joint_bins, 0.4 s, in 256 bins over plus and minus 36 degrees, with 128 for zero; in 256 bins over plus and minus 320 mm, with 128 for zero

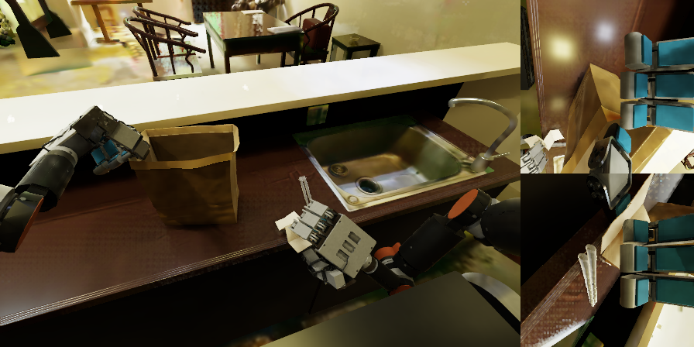R joints -58 61 145 65 -119 -106 -56, 456 -233 15, 78 14 -62, -60 -12 -79, 0, tips -98 -75 128, -81 -82 112, -51 -88 93, -27 -104 89. L joints -147 -93 -48 101 19 -83 112, 625 98 240, -1 -50 -86, 84 47 -28, 0, tips -103 77 127, -76 78 102, -50 90 94, -25 104 83. Torso joints 422. Base. Head -18 42. Camera 124 -17 583, 71 -23 -67, -31 -95 0

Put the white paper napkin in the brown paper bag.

156 112 118 176 132 144 112 0 128 128 128 128 128 128 128 128 128 128 128 128 128 128 128 128 128 128 128 0 128 128 128 128 128 128 128 128 128 128 128 128 128 128 128 128 128 128
